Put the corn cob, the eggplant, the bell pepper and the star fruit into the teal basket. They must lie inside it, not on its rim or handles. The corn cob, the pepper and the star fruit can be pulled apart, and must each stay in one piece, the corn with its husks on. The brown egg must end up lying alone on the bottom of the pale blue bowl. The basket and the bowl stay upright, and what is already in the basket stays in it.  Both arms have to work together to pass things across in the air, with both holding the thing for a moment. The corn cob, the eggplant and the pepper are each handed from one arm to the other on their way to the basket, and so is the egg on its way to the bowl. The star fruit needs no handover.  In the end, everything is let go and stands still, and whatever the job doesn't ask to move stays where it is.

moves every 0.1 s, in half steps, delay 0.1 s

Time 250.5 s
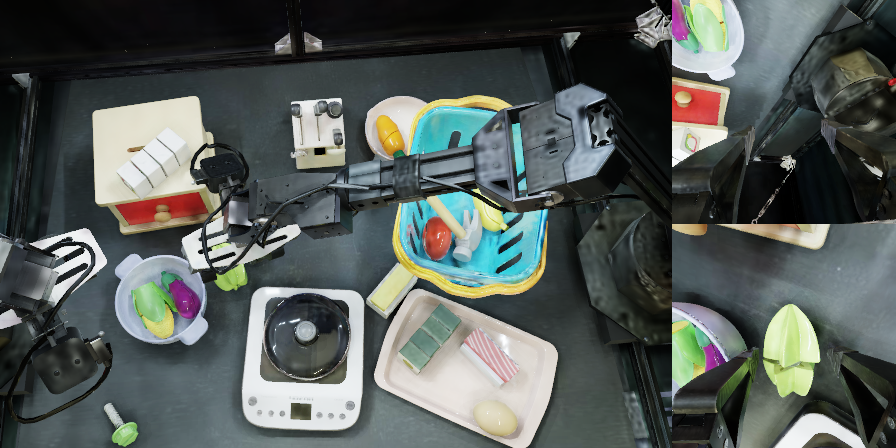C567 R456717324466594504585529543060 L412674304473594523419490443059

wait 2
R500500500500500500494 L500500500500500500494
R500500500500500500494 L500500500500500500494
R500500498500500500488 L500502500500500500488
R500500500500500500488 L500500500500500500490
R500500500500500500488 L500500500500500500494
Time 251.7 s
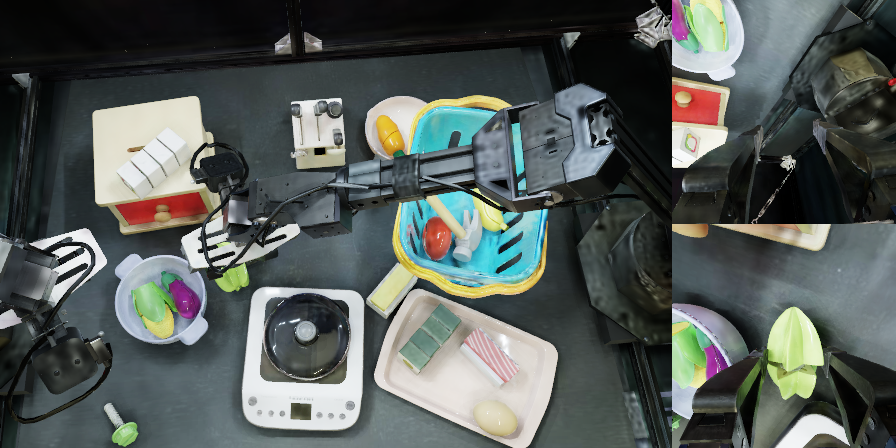C567 R456717324465594504585530543042 L412674304473594523419490443044

R500500500500500500494
R506486499500500500494 L512512505
R512472499500500500504 L523522506
R522446498502496498500 L533532507
R532422499502492498500 L535534512
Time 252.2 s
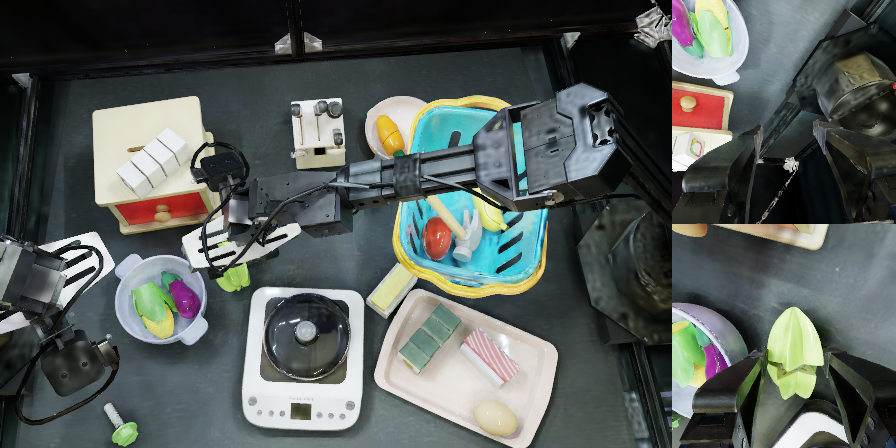C567 R457716324466594504585529543042 L415676304473594523418490443044

R532416499502492498500 L535532514
R538418502500486496500 L535530514
R542420504503480494500 L535530514
R545414509503478494500 L535532514
R536436506500486496500 L525522511
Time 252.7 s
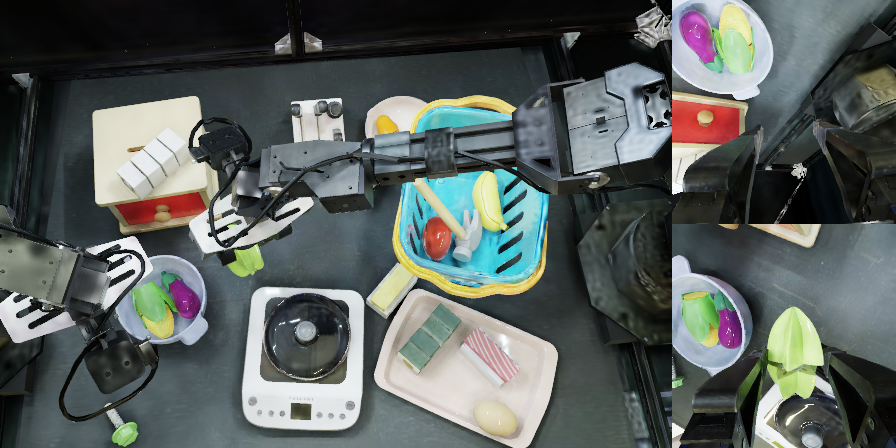C567 R463700324468595502580526554042 L422683305473594523418490443044

R543444509501484494500 L523524512
R555446510503478492500 L529528511
R563438515503474490500 L533534513
R573446518503472490500 L533538515
R581460518503470490500 L530542517
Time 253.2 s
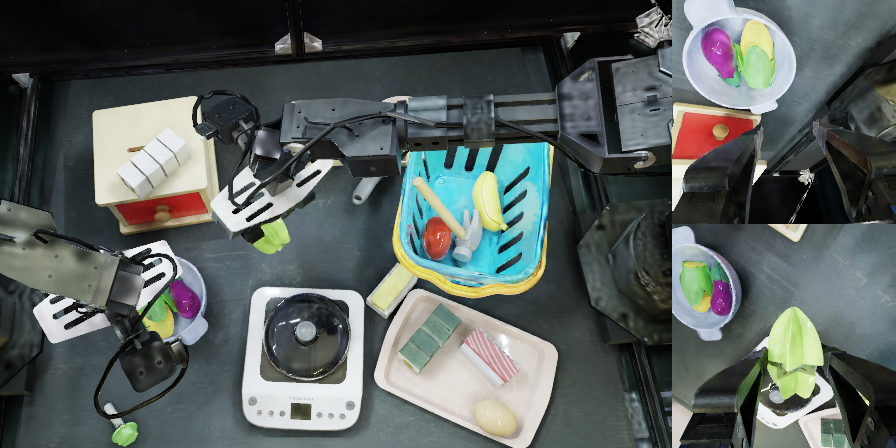C567 R474686327474596499569520570042 L429690307473593523418490443044

R577468518503474490500 L527538515
R579478518503474490500 L514536516
R585486517503470488500 L503534514
R577490516503474490500 L497530514
R579494516503474490500 L493520511
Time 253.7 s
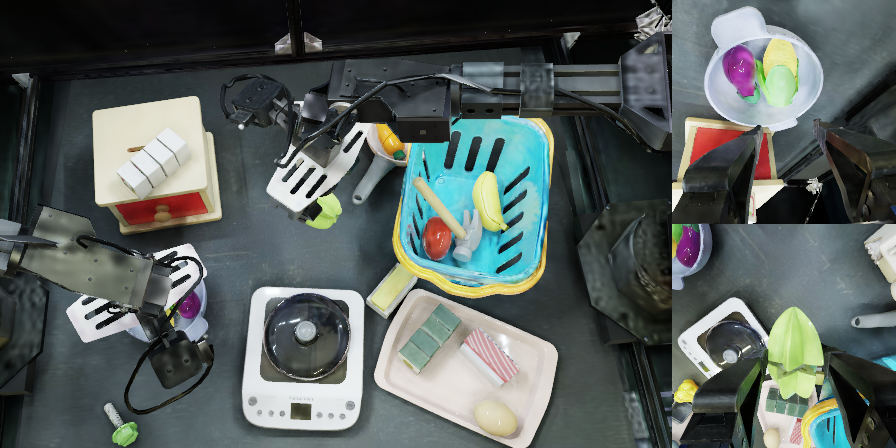C567 R489681332480598497553514584042 L433697309474594522418491443044

R583496519503472490500 L491512509
R577498516501474490500 L491506507
R579498516501474488500 L491504505
R585498517501472488500 L491504507
R579498514503474488500 L491504505
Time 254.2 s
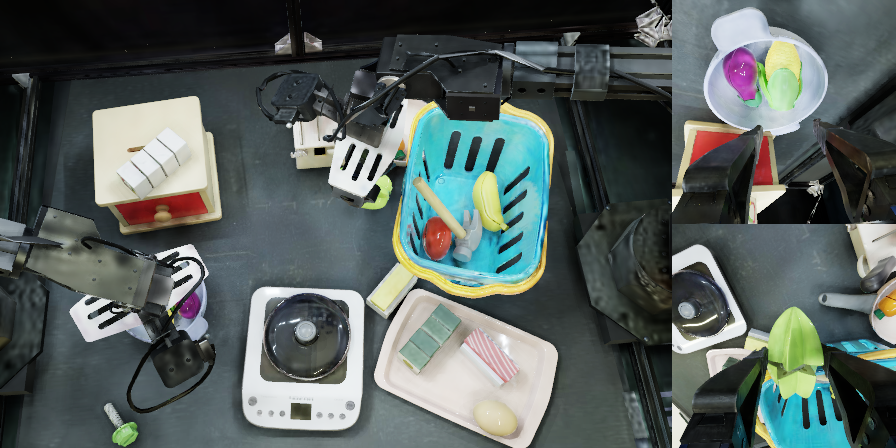C567 R504679336486599496534508594042 L433699309474594522418491443044

R581500516503474488500 L491504505
R585502517503474488500 L496502504
R587502517501474488500
R586508519501476488500
R588518519501476488500
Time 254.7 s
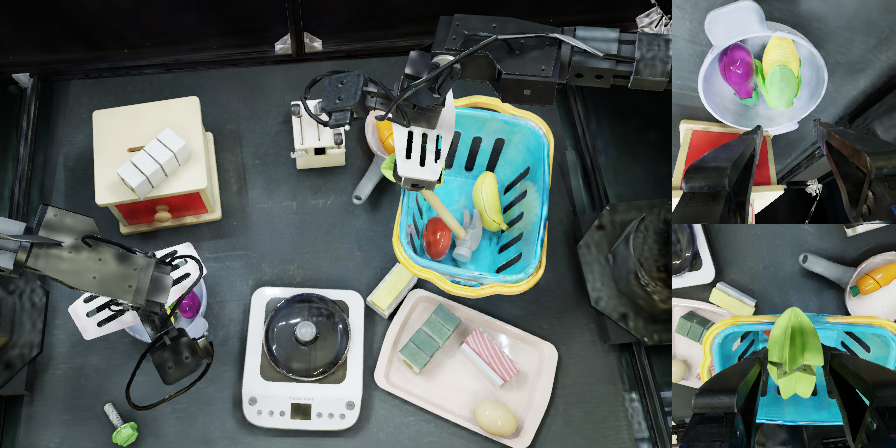C567 R520677341492600497512504599042 L432699310473594522419490443044

R588522519501476488500
R565520511501484490500
R552542507501488490500
R548564505499486490500
R552580507499484490500
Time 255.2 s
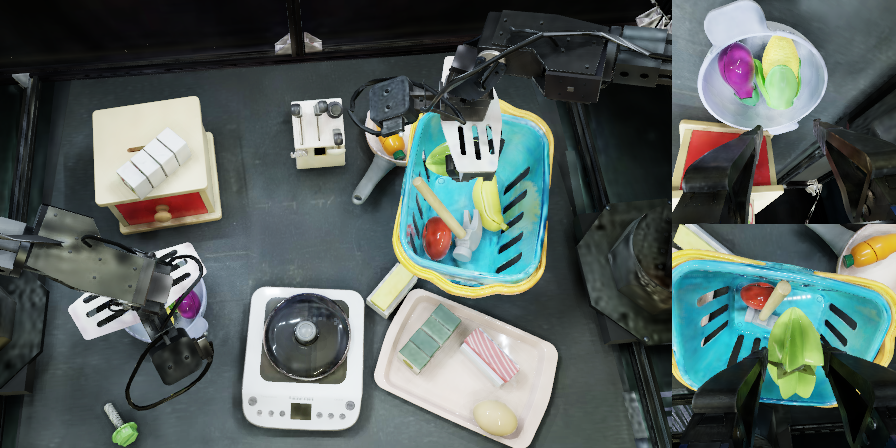C567 R534681345497600499496501600042 L432699310473594523419490443044

R538560506499490492500
R524564500499496494500
R514574497
R515582495497500494500
R515574495497500494500
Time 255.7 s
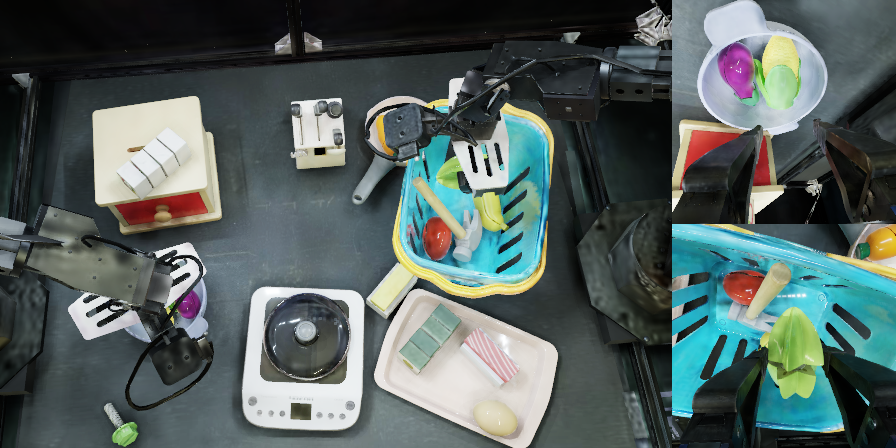C567 R538695347498600500490499600042 L432699310473594523419490443044

R515554493497500494500
R513546493497500494500
R513546493497500494500
R515544495497502494500
R517540494497500494500
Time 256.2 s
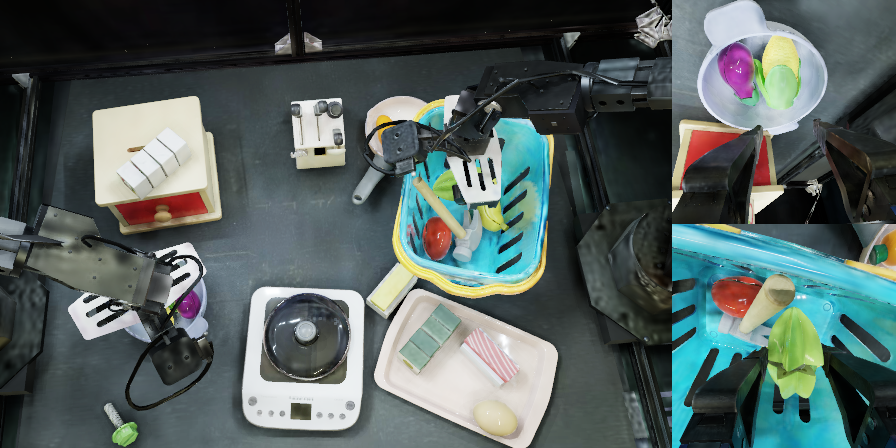C567 R538702348498600501490499600042 L432699310473594523419490443044

R515536493497500494500
R515536493497500492500
R517534492497502492500
R517534492497502494500
R517530492497502494500
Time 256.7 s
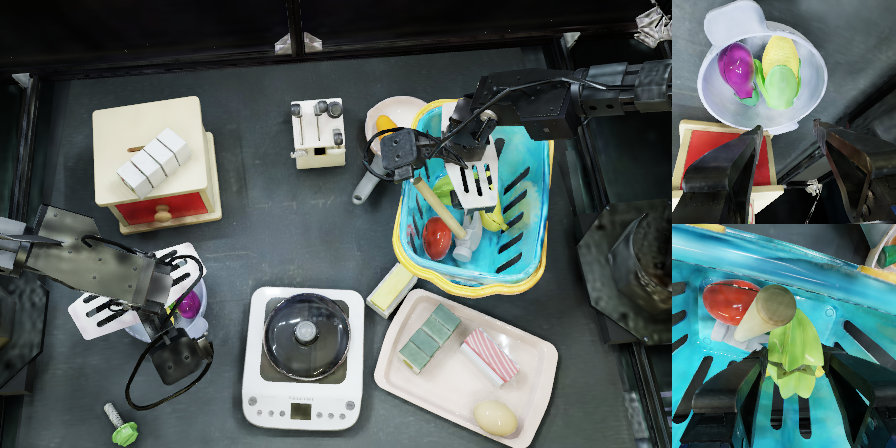C567 R538706348498600501490499599042 L432699310473594523419490443044

R515522491497502494500
R517520492495502493500
R515516491495502493500
R515516491497502494500
R515516490497500494500
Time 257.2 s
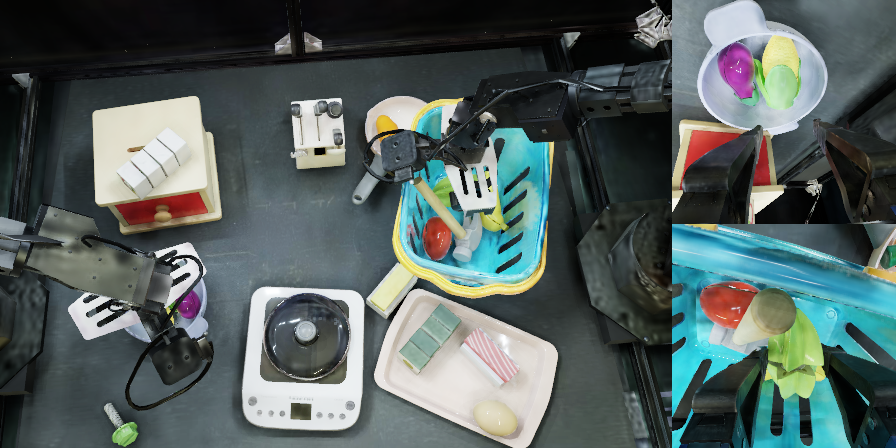C567 R539708348498600500490499600042 L432699310473594523419490443044

R513512493497500494500
R507508495
R504504496
hold
hold
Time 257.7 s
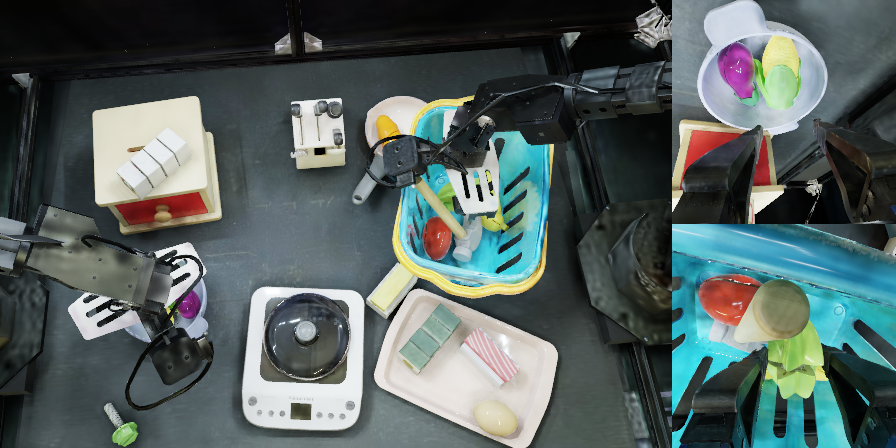C567 R540709347501600499491501600042 L432699310473594523419490443044

hold
hold
R502502500500500500515
R500500500500500500515
R500500500500500500510
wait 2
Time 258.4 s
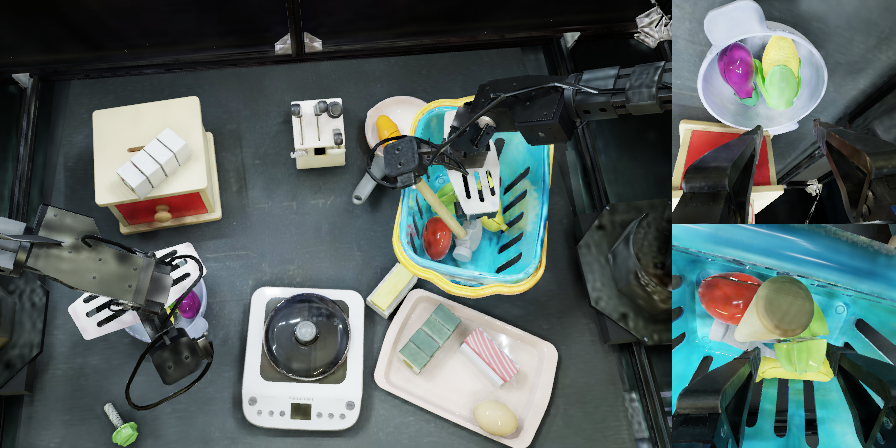C567 R541709347502600499491501600056 L432699310473594523419490443044

hold
hold
R500486500 L500512498
R500472500 L502524498500496500500
R498444502 L498540500
R492420503 L494548503500492502500
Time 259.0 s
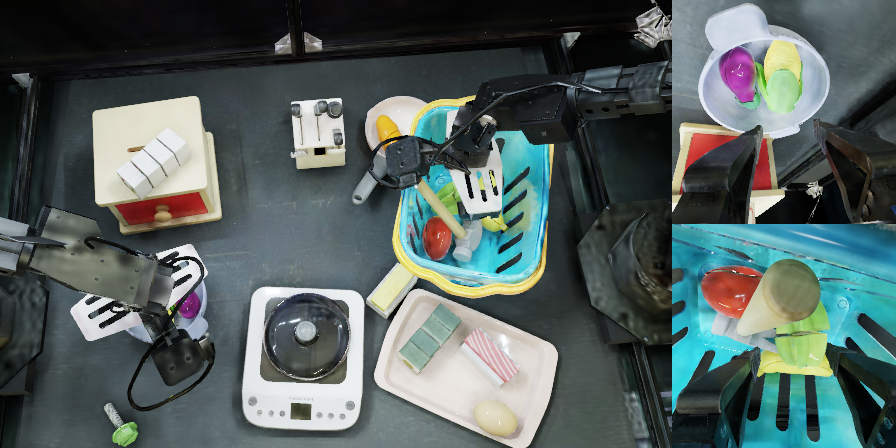C567 R542707347503600498491502600056 L432701310473594522419490443044

R489430505 L494540503500494502500
R489428505 L493534505
R490426503 L491532507
R489426505 L491532507
R492434503 L489528507
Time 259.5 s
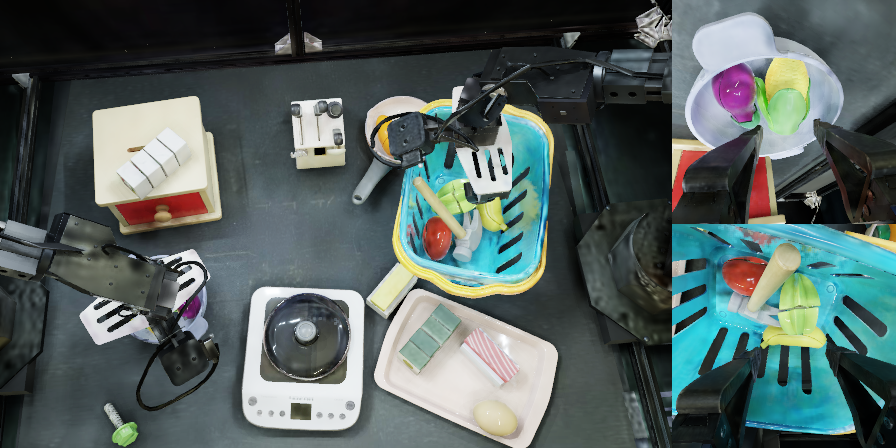C567 R542694346504600498490502600056 L431709311472594521420490441044

R492454503 L494518503
R492460503 L494516503
R492464503 L494516503
R492464503 L494514503
R489466505 L494514503
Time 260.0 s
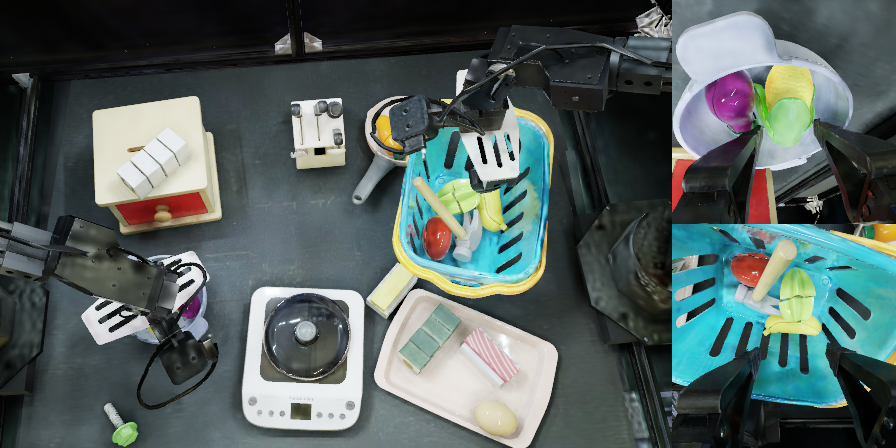C567 R542686346504600498490502599056 L430712312473594521420490441044

R489468505 L494514503
R492470503 L494514501
R492470503 L492516503
R492470503 L492516503
R492478503 L494514503
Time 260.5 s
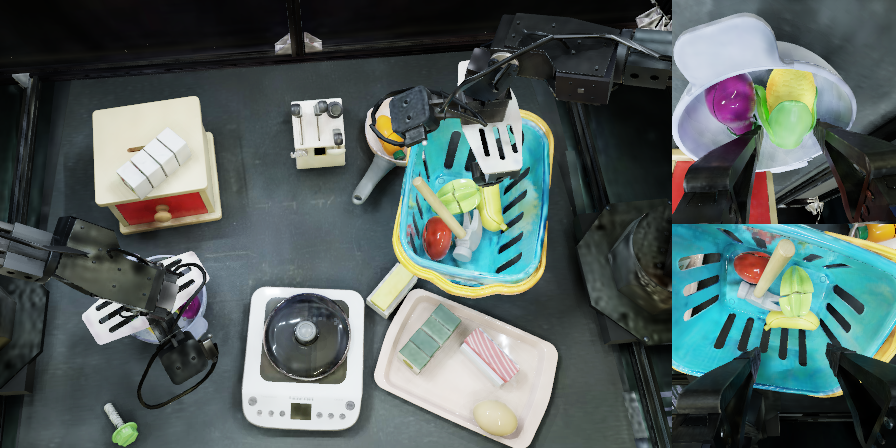C567 R541682346504600498490502599056 L430713312473594522420491441043

R492482503501502506500 L494514503
R494486503 L492514503
R494486503 L494512501
R492488503 L494512501
R492490503 L494512503
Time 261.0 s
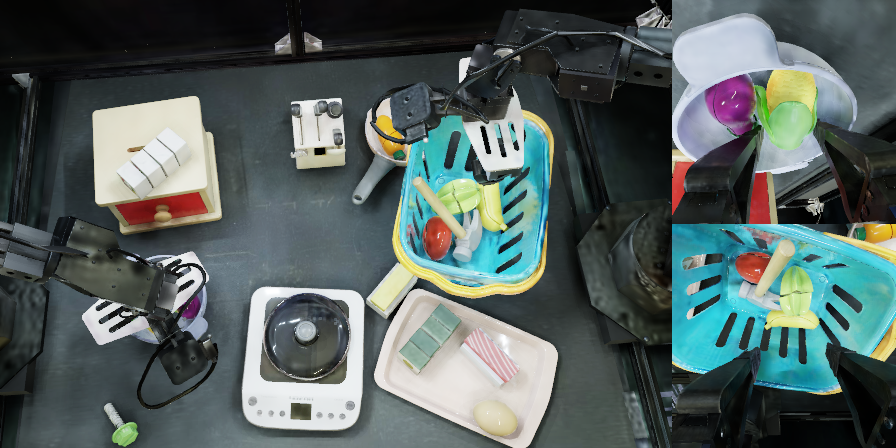C567 R541681346503600498490502599056 L430713312473594522420491441043

R494490503 L494512503
R496492504 L494512503
R498496502 L494512503
L494512503
L494512503
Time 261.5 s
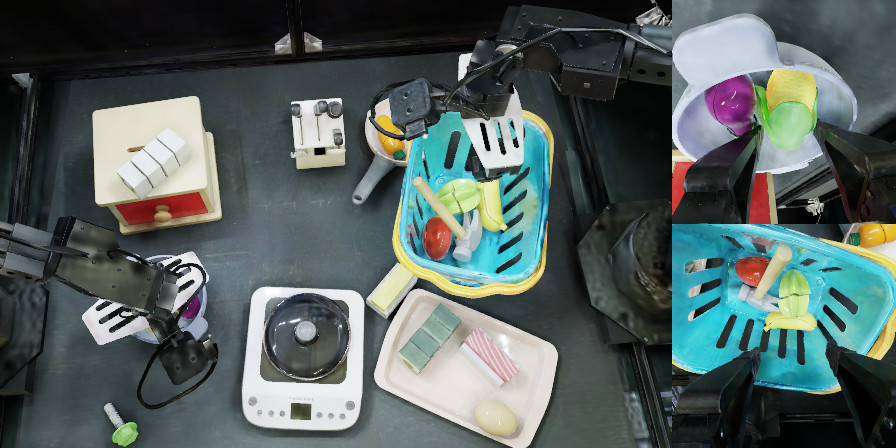C567 R540680347501600499490501600056 L430713312473594522420491441043

L494512501
L494512501
L494512503500498502494
L494512503500498502494
L492512503500498504488
L494512503500498504494
L492512501500498504488
L492512501500498504494
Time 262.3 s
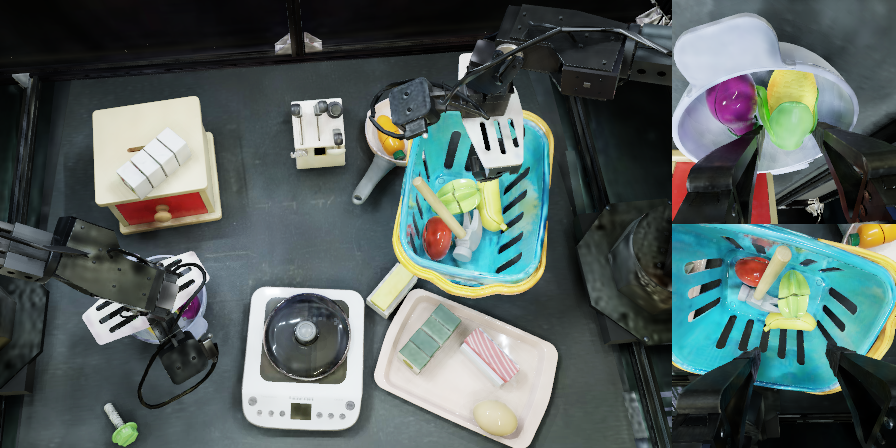C567 R540680347501600499490501600056 L430713312474594521420491441041

L492512501500498504494
R485492486499500506500 L496504500500498504494
R473486473499500512500 L498498500500498504504
R456476457500498522500 L500486496
R447472446499496530500 L507474493
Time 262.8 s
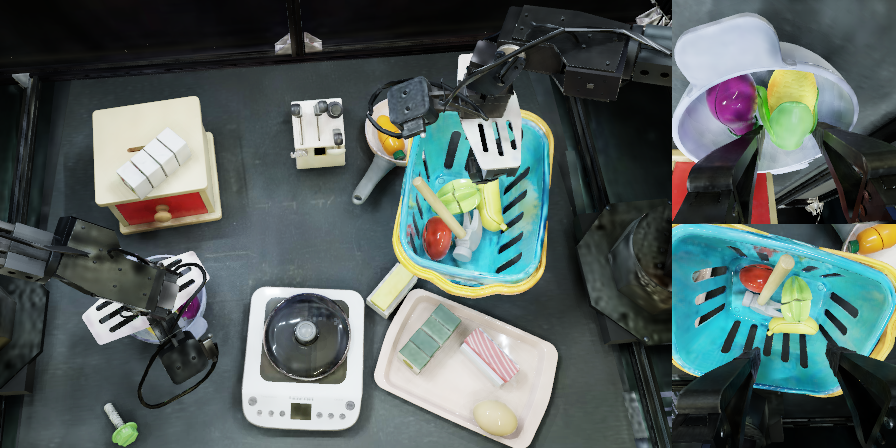C567 R538678345497600498492502600056 L430713312472594521420490440041

R443470446496496534500 L517456490
R449474448496498534500 L524442484
R455478453497498532500 L536432482495494485500
R461484452497498528500 L544428480492488477500
R475492465498498518500 L540442486494490479500
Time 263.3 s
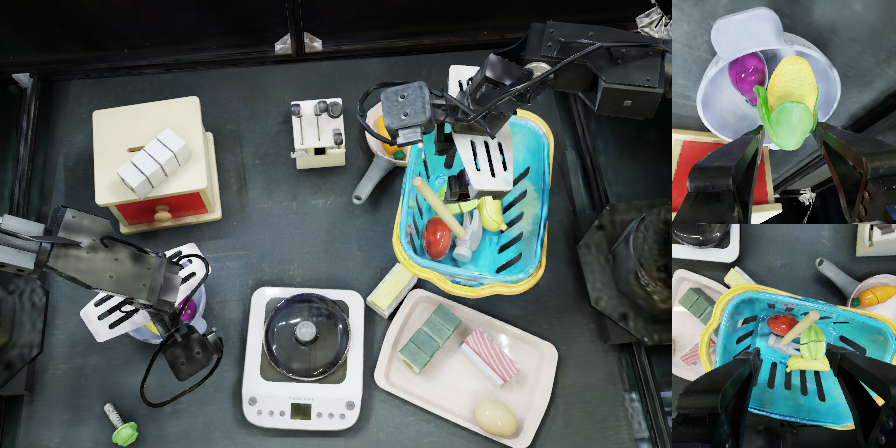C567 R526671335471596497491500600056 L433703310473594519423491437041

R476492463498498520500 L545450491493484475500
R470490463497498526500 L555450494489478469500
R462488456497496530500 L565448497486474462500
R463488454495496530500 L566452499486472460500
R463488454495498530500 L568458499486472458500
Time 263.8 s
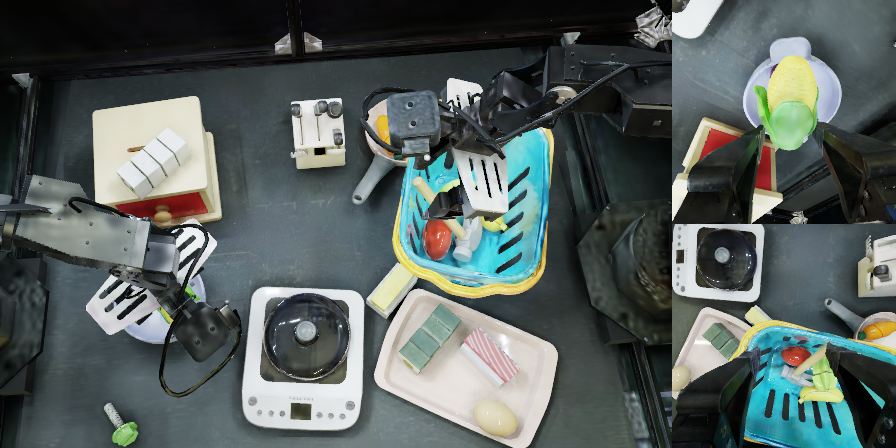C567 R519667328452588495491500600056 L442693309490599510431500428041

R461486454497498532500 L568460501486472458500
R461484452497498532500 L568462501486472458500
R461484452497498532500 L568460503486472458500
R461482454497498530500 L568460503486474458500
R458478455499498530500 L568460503488474459500
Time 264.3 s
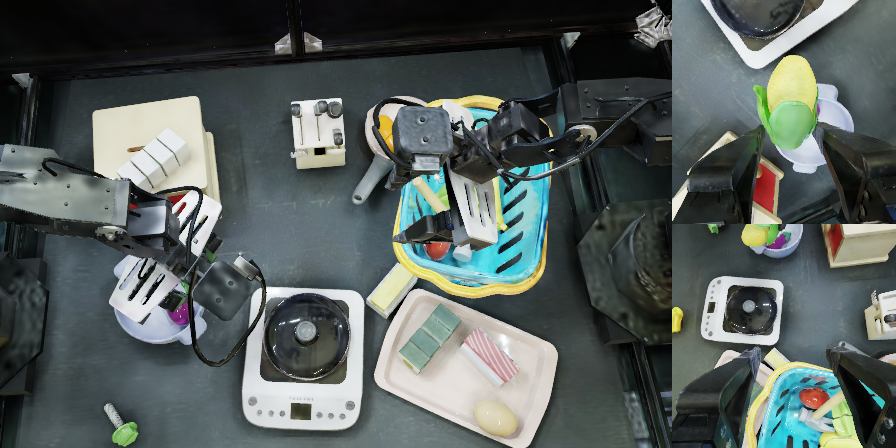C567 R509662319432573493491501600056 L455687309517599501449509414041

R458468457499496530500 L568460505486472458500
R458458457499496532500 L566460503486472458500
R467454470499498526500 L562462504486472460500
R474452481500496522500 L560464504486474460500
R483468490501498514500 L562462504486474460500
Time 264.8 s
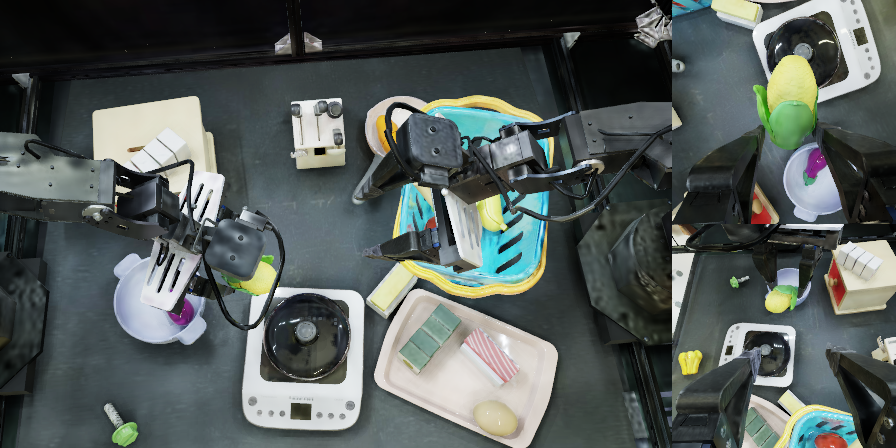C567 R501652312417555492491501600056 L469679310547588498473512404041

R488478495501498508500 L562462504486472460500
R495490493 L564458505488472461500
R495492493 L564456505488474461500
R495492493 L560454500490478463500
R497494494 L551458497491484469500
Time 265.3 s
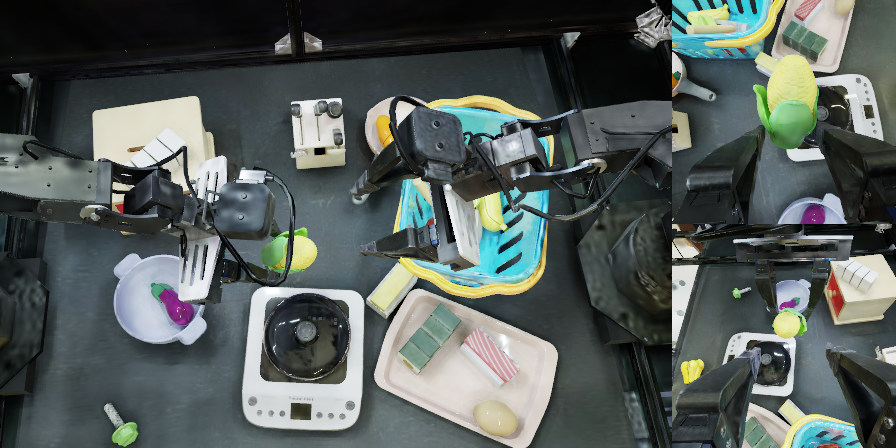C567 R500650312415552492491501600056 L482671312570572503498506400041

R497498494 L543464494493488475500
R496498496 L535474494496492483500
R498500498 L525474493497494486500
L521470492499496488500
L519468492499498488500
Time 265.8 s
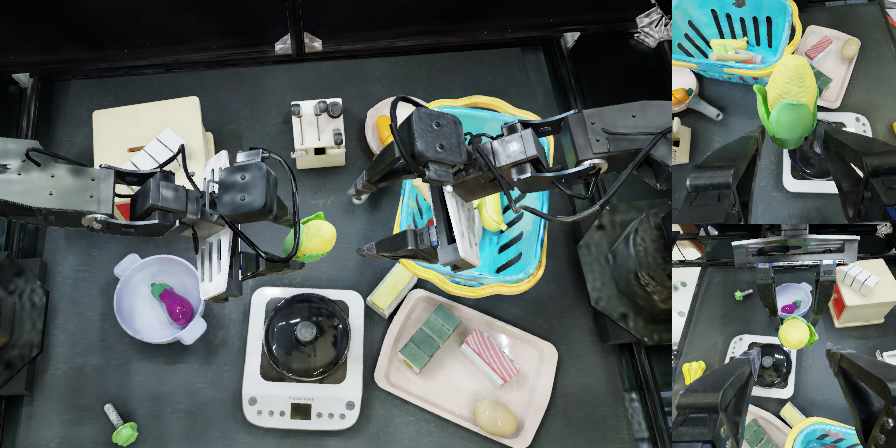C567 R500649311415551491490500599056 L486668313576564506507502400041

L515466491499498488500
L515462491497498486500
L515460491497498486500
L515462491499498488500
L513468491499500490500
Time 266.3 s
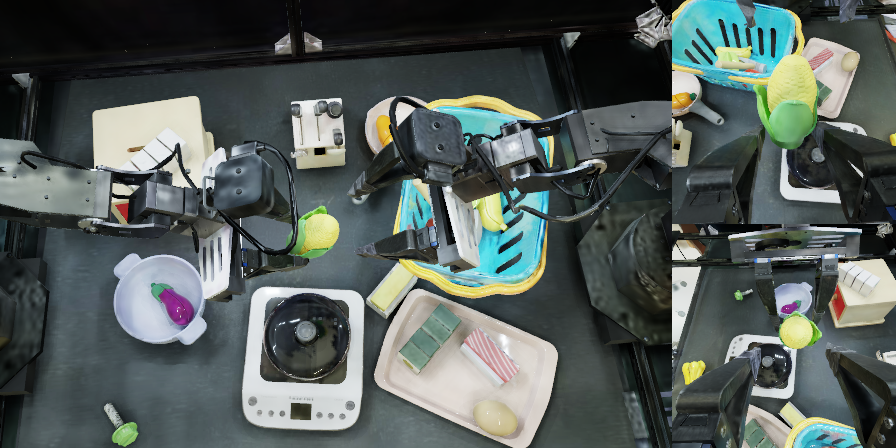C567 R499649311415551491490500599056 L487665313579561508510500401041

L511470489501502490500
L511474491501504492500
L511476491501504494500
L511478493501502494500
L509476493501502492500
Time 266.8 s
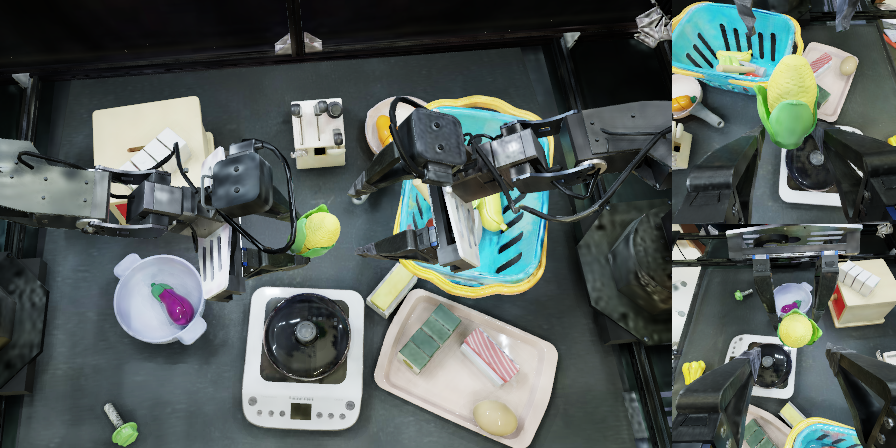C567 R499649311415551491490500599056 L488663313580560508510499401041

L507484493
L507488495
L502494496
hold
hold
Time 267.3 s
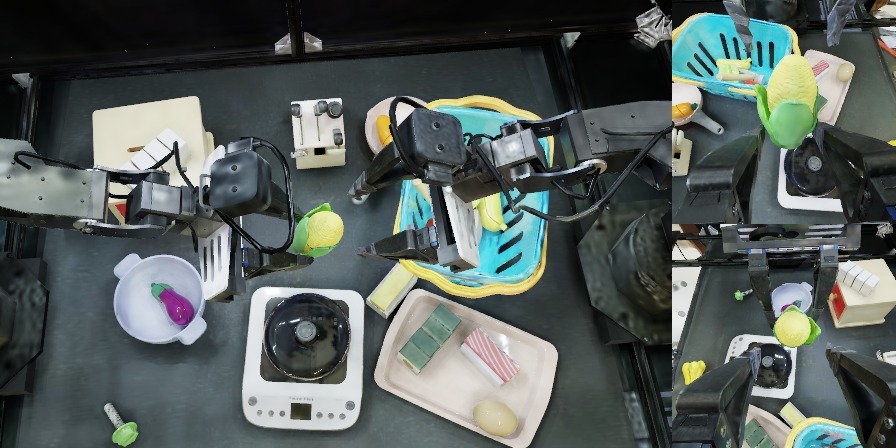C567 R499649311415551491490500599056 L489661312581558507510499400041

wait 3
R482510502
R469518505
R463516506
R465504504
R470498501
